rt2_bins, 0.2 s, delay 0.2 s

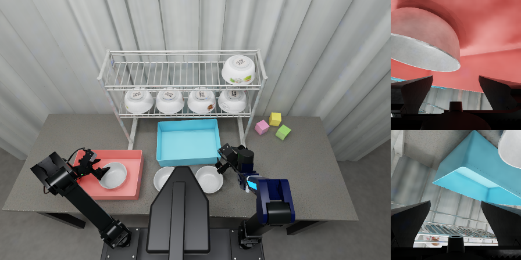R 372 -183 178, 76 34 -55, -54 80 -25, 84. L 349 437 90, 57 -55 -61, 59 79 -17, 83. Camera -119 -47 1142, 55 1 -84, 1 -100 -1

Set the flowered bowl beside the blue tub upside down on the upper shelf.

0 121 130 115 140 138 122 0 128 128 128 128 128 128 1
